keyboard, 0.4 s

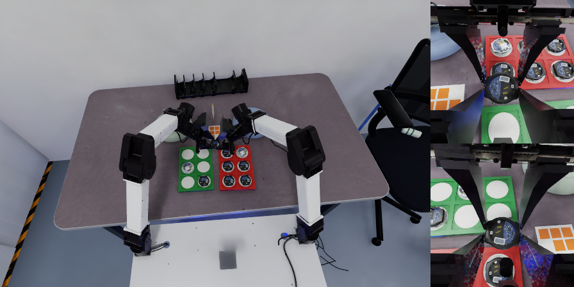R 1 838 556, -69 72 0, 1 1 100, 46. L -27 833 557, 70 71 -2, -1 -2 -100, 45. Camera 919, -1 83 55, 100 1 0

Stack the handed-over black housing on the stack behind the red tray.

R> d14 f1 w2 e3 x13 L> a8 r1 s4 q1 z15
